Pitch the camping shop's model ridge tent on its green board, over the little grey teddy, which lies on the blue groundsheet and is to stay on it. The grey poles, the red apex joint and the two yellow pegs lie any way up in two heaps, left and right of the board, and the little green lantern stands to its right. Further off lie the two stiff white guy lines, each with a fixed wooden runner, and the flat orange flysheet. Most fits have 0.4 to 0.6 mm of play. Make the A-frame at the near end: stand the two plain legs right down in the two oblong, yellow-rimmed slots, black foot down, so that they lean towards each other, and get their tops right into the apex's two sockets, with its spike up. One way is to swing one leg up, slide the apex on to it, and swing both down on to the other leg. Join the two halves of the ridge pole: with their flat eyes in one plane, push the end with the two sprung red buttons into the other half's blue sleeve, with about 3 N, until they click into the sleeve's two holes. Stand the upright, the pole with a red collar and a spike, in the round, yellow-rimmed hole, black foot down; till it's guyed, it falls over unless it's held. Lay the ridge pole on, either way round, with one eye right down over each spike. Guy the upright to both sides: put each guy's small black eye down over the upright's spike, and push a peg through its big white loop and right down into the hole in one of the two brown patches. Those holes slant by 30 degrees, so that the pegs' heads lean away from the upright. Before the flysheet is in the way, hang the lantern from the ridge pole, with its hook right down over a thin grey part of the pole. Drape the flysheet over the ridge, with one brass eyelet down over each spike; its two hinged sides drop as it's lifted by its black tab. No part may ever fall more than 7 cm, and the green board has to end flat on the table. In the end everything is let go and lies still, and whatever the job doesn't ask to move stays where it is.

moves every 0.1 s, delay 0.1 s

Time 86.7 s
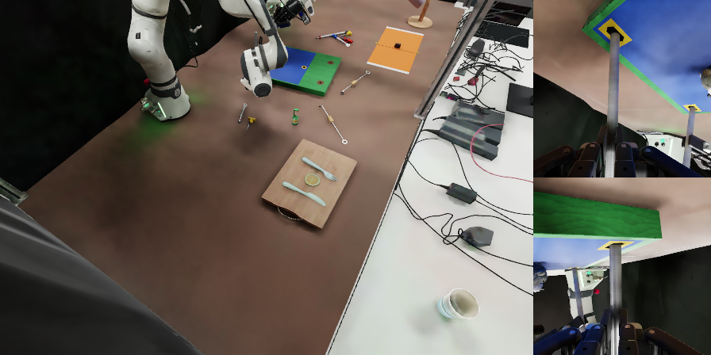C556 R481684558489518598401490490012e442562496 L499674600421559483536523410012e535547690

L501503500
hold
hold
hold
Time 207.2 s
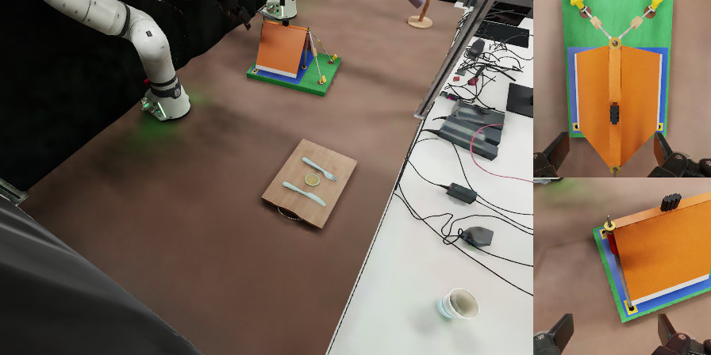C556 R470646550532588535573500432087e352553470 L517633569500600499460500408087e527547688

L498492500
L499497500
hold
hold
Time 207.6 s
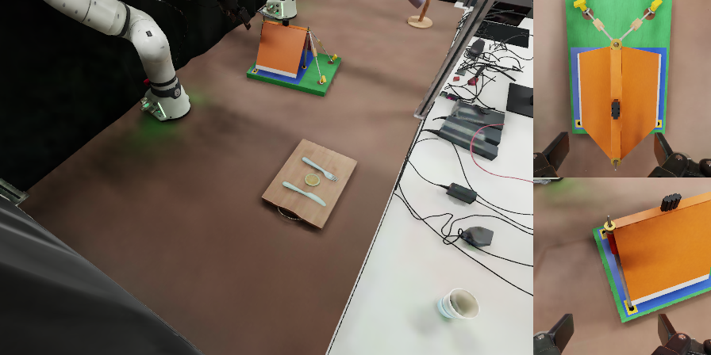C556 R470646550532588535573500432087e352553470 L517629569500600500460500408087e527547689

hold
hold
hold
hold
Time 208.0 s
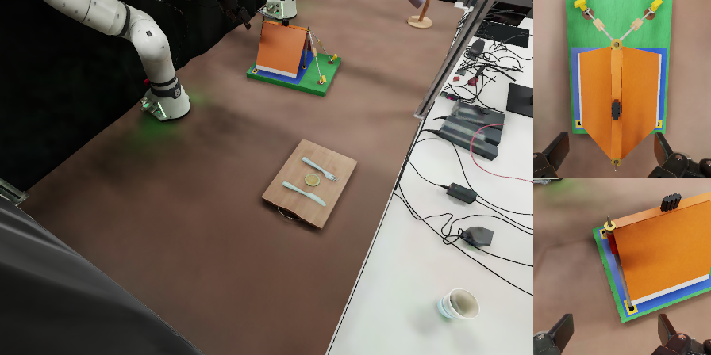C556 R470646550532588535573500432087e352553470 L517629569500600500460500408087e527547689

hold
hold
hold
hold
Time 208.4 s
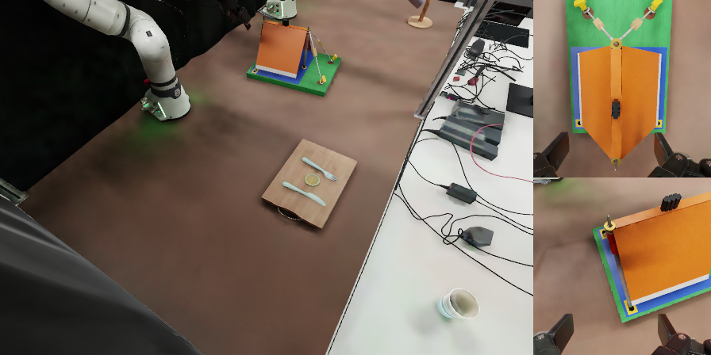C556 R470646550532588535573500432087e352553470 L517629569500600500460500408087e527547688

hold
hold
hold
hold
